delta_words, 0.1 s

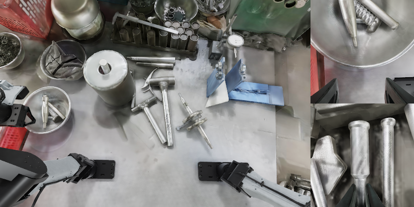R 529 728 -185, 22 87 45, 89 1 -45, 11. L -456 568 118, 1 100 -1, 100 -1 -4, 50. Camera 730, -1 95 30, 100 1 0

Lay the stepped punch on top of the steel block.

R right 1 up 3 tipaway 0 close 11 L right 0 open 1
